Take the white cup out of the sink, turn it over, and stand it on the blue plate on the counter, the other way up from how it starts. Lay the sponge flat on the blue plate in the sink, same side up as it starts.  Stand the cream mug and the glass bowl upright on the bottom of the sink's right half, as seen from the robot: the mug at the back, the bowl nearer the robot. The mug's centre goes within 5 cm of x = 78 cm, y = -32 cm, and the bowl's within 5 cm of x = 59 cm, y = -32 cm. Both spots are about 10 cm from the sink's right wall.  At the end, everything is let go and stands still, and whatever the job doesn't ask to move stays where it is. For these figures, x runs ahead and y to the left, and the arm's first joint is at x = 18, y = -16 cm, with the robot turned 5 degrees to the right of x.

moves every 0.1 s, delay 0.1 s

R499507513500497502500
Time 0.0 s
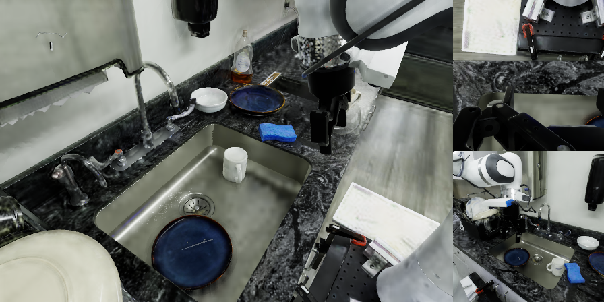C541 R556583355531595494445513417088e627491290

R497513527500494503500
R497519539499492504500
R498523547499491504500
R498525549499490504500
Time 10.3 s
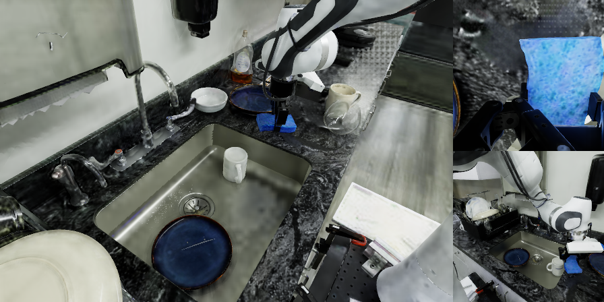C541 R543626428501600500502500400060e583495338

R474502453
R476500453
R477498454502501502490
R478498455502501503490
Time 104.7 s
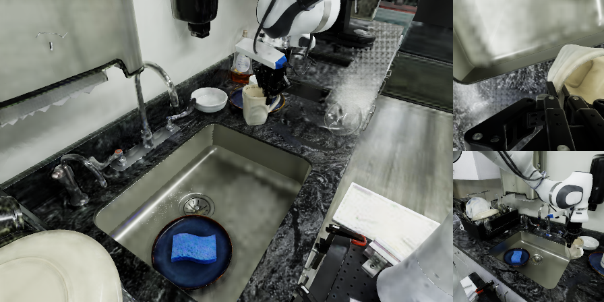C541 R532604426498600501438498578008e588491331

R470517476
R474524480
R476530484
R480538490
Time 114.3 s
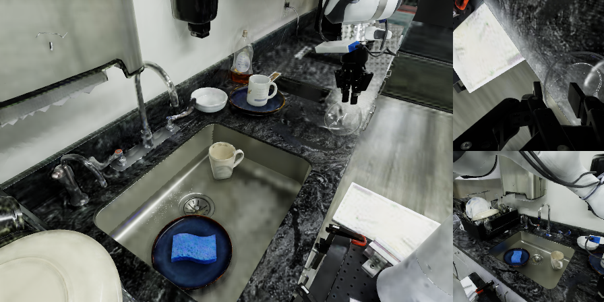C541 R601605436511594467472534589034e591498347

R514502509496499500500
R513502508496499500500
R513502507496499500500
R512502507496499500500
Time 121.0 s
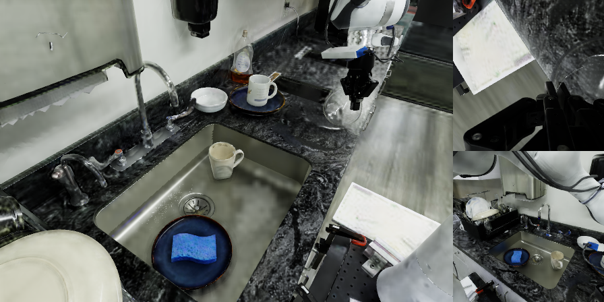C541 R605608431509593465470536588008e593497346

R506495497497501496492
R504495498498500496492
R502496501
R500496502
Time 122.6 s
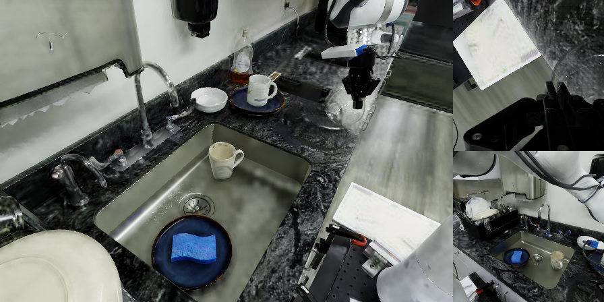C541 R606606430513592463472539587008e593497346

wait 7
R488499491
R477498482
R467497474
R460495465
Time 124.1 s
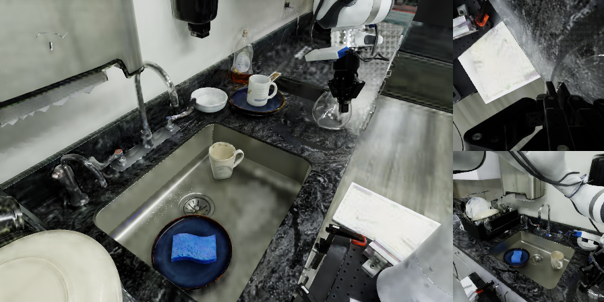C541 R591606423514591462472541587008e592494341

R463494457
R463496457
R463497458
R464498459
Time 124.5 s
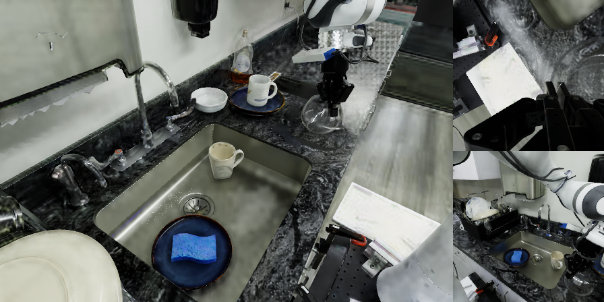C541 R579604413514591461472541587008e594491334

R464499460
R464500460502501502492
R463502461502501502492
R462505461502501503492
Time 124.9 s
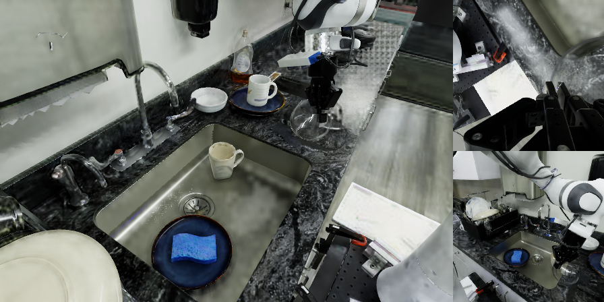C541 R568604404515591461472542587008e595490330

R462512462502501503492
R463518463502502504492
R466527466502502504492
R470533469501502504492
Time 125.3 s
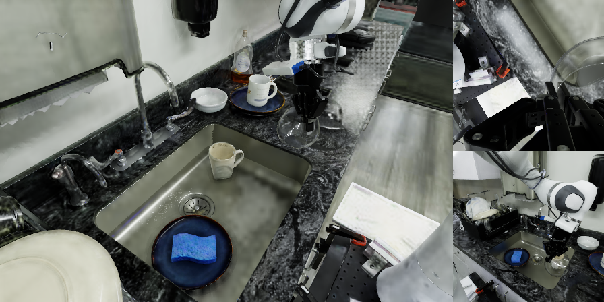C541 R557606396516591462471541587008e595489327

R476539473501502504492
R480544478500503503492
R484548482500503502492
R486551484
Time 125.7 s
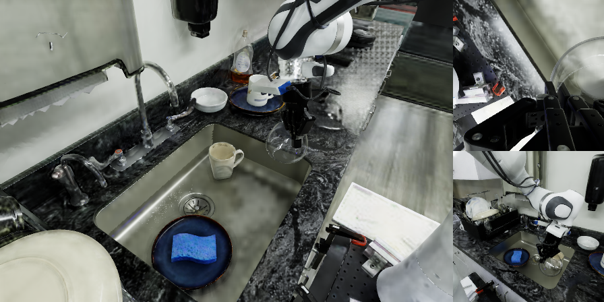C541 R551616389514592463471540587008e592490327

R486552486
R487552486
R487551487
R488549488
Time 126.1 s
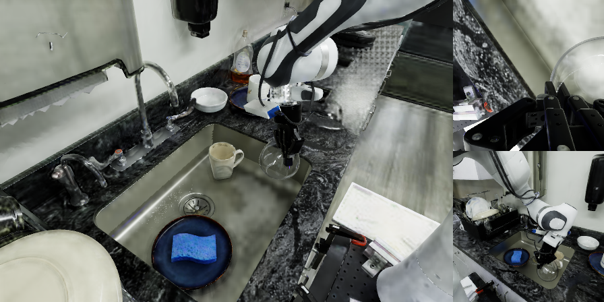C541 R547631387514592462473540588008e584493332

R492536490
R494532492
R495528493
R494526494501500503492
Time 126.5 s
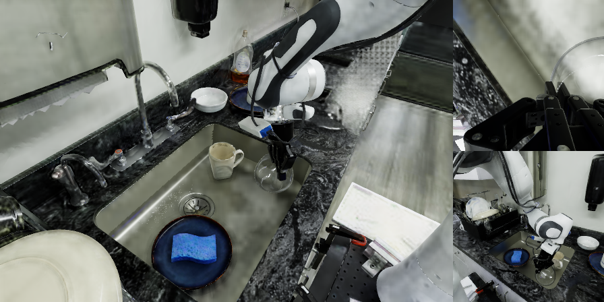C541 R545642384514591462473540587008e577497336

R495523494
R497520495
R498517496
R499514498
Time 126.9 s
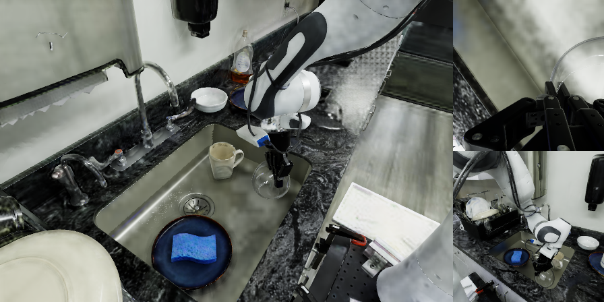C541 R544648383514591462473540587008e573499338

R499513498e498504505
R499512499
R499512499
R501511500
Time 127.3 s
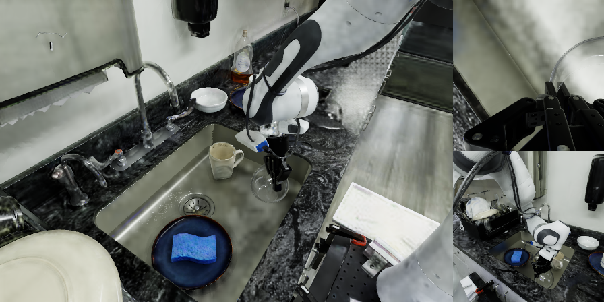C541 R543652383514592462472540587008e572501340

R501508500
R500505501
R499503501
R499502501
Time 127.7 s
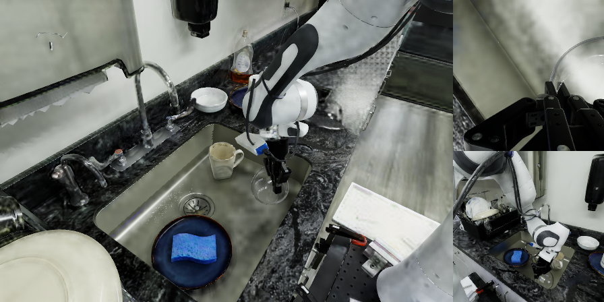C541 R543654383514592462472540587008e571502341

R500502500
R500502500
R501502499
R502502499
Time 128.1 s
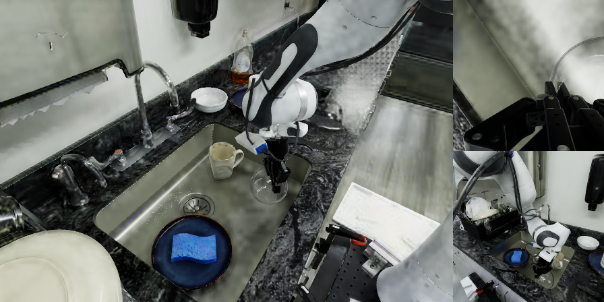C541 R543654383513592463472540588008e571502341

R502501498
R502500498
R502499498
R501499498
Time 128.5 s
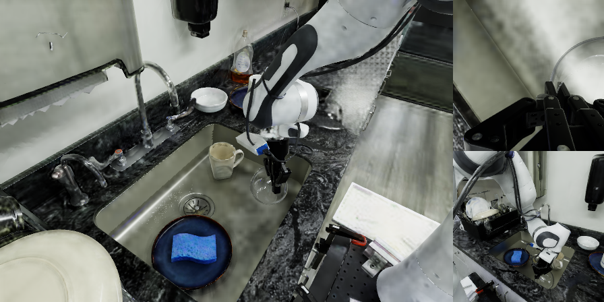C541 R543654383512592463472539588008e571502341

R500498499
R500498499
R500498499
R500498499
R500498499
R500498499
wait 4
R500500500500500500526
R500500500500500500526
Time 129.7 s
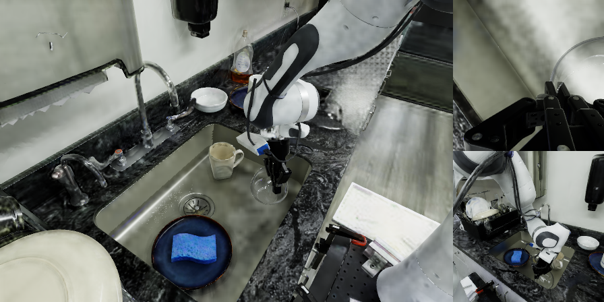C541 R543654383512592463472539588008e571501341

R500500500500500500525
R501501500500500500516
R501501499500500499506
R501502499
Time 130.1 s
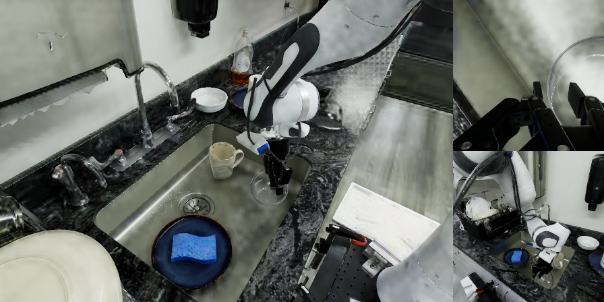C541 R543654383512592463472539588034e572501341

hold
hold
hold
hold
hold
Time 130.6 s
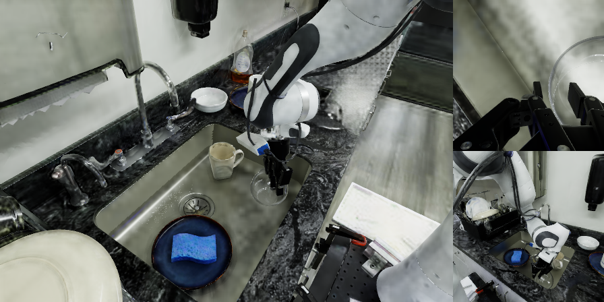C541 R543654383512592463472539588034e572501340

hold
R499489506
R497477511
R496465514500500500540
R495456515499500499540
R496450512499500499540
R497449510499500499540
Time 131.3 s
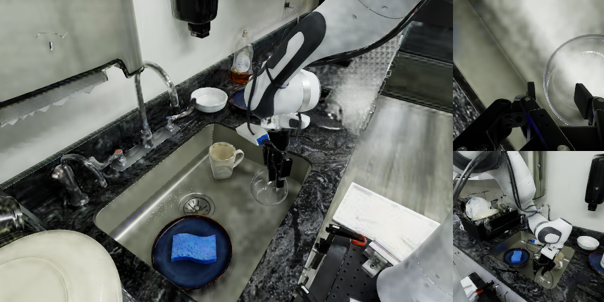C541 R542647386511593464472538588052e575499339

R499450507499499499531
R500450506499499498521
R501451505499499498512
R501451505
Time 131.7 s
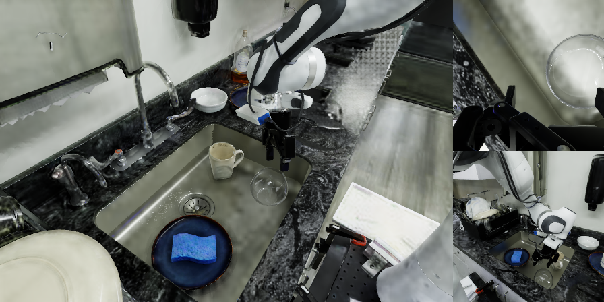C541 R541634389510592463471538588086e580495334

R502464504
R503476503
R503487501500500497500
R504493501499500497500
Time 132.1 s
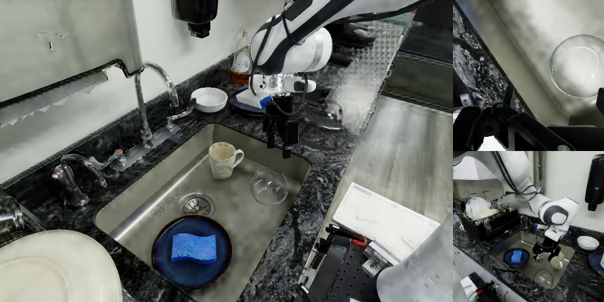C541 R540624390509593463471538588088e585492331

R504495501499500497500
R504495501499500497500
R503496502
R501496503
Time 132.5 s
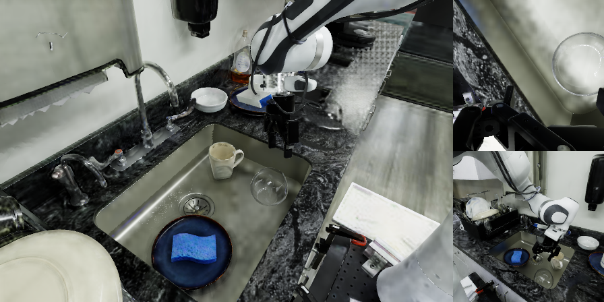C541 R541624389511592463472539588088e585492331

R500498502
hold
hold
hold
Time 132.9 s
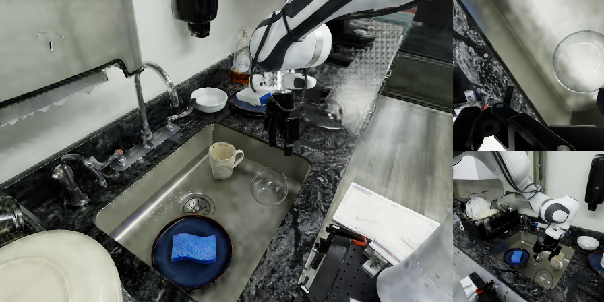C541 R541622390512592463472539588088e585492331

hold
hold
hold
hold
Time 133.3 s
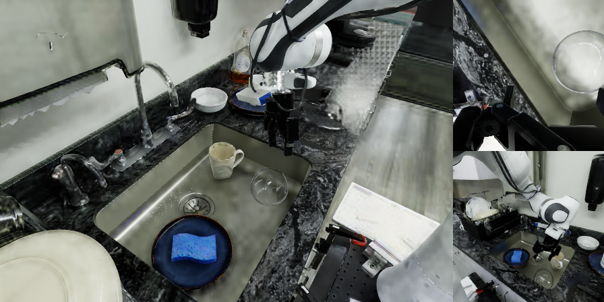C541 R541622390512592463472539588088e585492331

hold
hold
hold
hold
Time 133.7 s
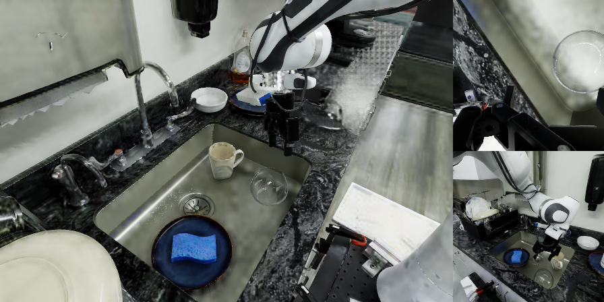C541 R541623390512592463472539588088e585492331

hold
hold
hold
hold
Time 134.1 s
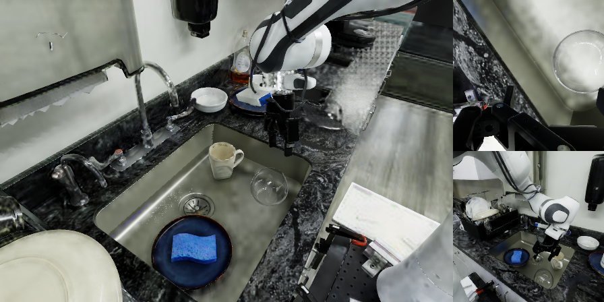C541 R541623390512592463472539588088e585492331

done
